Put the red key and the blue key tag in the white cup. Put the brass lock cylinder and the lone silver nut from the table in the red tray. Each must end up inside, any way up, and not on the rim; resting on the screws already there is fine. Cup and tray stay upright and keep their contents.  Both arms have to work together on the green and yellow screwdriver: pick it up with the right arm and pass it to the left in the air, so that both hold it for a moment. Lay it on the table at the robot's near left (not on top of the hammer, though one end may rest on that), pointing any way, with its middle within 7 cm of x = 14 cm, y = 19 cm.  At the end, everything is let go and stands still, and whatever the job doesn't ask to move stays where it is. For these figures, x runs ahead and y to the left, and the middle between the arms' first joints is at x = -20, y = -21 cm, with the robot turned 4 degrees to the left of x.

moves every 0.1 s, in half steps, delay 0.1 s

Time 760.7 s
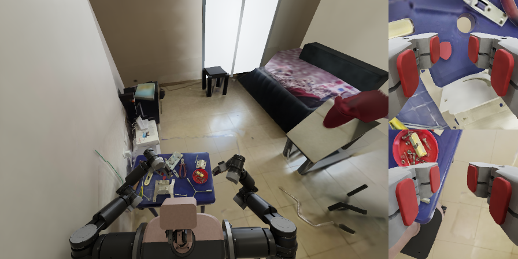C549 R541773383485594531592501539042e578729334 L440801390507599514592499460041e403722331

R500500500500500500506 L500500500500500500507
hold
hold
L500500500500500500507
hold
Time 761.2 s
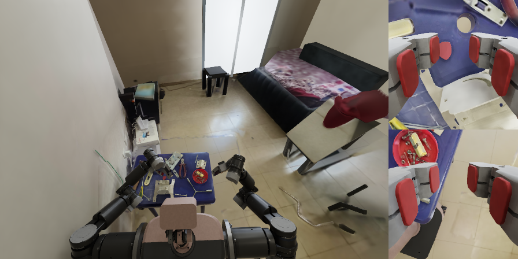C549 R541773383485594531592501539048e578729334 L440801390507599514592499460049e403722331

hold
L500500500500500500505
hold
hold
hold
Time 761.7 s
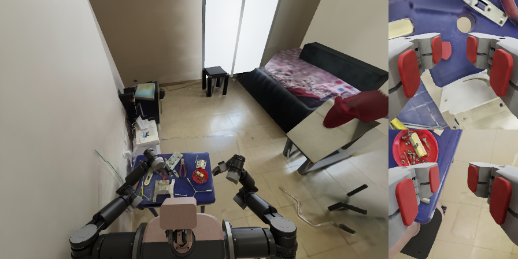C549 R541773383485594531592501539045e578729334 L440801390507599514592499460044e403722331

hold
hold
L500500500500500500505
hold
hold
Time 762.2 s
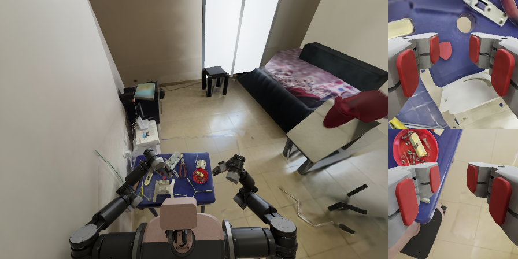C549 R541773383485594531592501539047e578729334 L440801390507599514592499460046e403722331

hold
hold
R500500500500500500505
hold
L500500500500500500505
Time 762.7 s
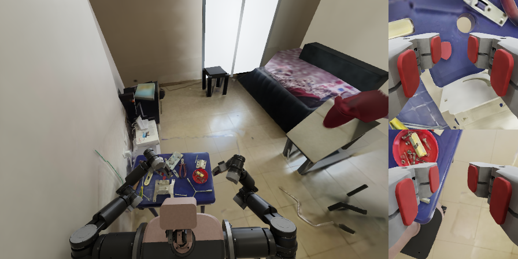C549 R541773383485594531592501539043e578729334 L440801390507599514592499460050e403722331

hold
hold
L500500500500500500508
hold
R500500500500500500505
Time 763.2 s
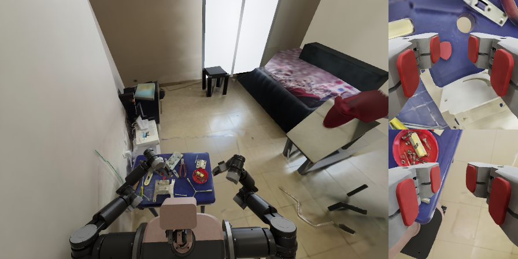C549 R541773383485594531592501539048e578729334 L440801390507599514592499460041e403722331

L500500500500500500507
hold
R500500500500500500506
L500500500500500500508
hold
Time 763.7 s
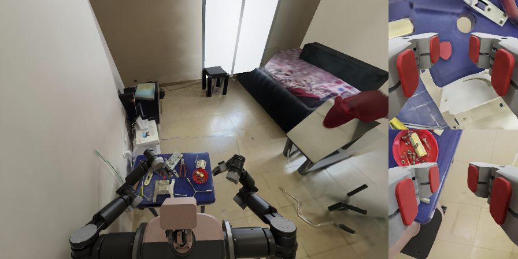C549 R541773383485594531592501539043e578729334 L440801390507599514592499460047e403722331

hold
L500500500500500500507
hold
hold
L500500500500500500506
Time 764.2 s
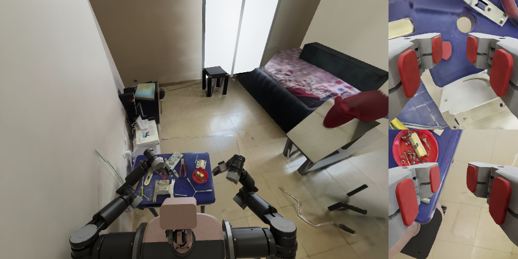C549 R541773383485594531592501539049e578729334 L440801390507599514592499460049e403722331

hold
hold
R500500500500500500505 L492506502498490501505
L483512505494480502500
L481518506492476502500
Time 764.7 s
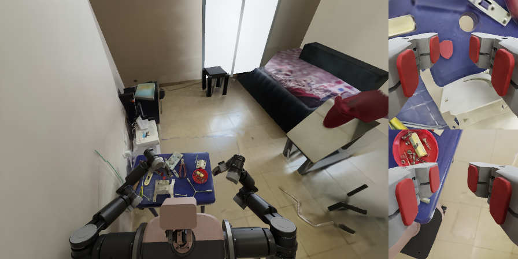C549 R541773383485594531592501539042e578729334 L438802391505599512594499466043e403721331

R500500500500500500505 L480520508492474502500
L489522505496484501500
L496522501
L499514498
L500504500498500501505
